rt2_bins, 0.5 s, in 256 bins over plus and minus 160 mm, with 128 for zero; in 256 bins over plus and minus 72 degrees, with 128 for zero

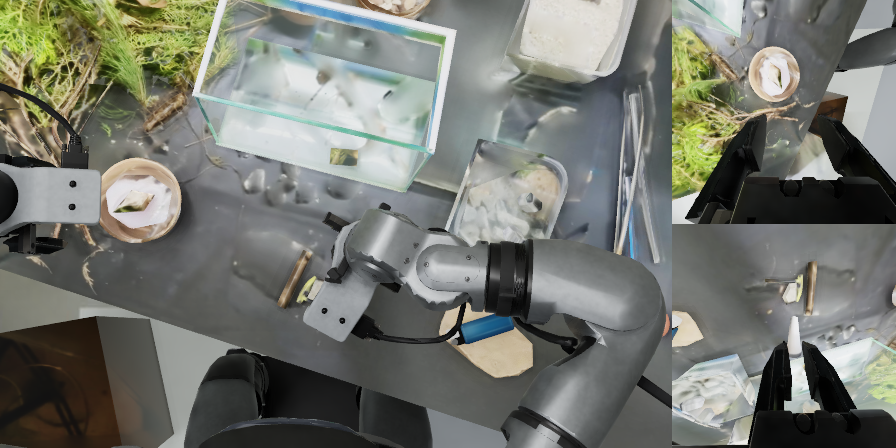R 225 -43 91, 5 12 -99, 45 88 13, 15. L 257 251 158, 4 -23 -97, -100 -2 -4, 55. Camera 146 5 850, 15 -4 -99, 1 -100 5

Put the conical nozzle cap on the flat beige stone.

0 121 78 112 124 132 109 226 128 128 128 128 128 128 79
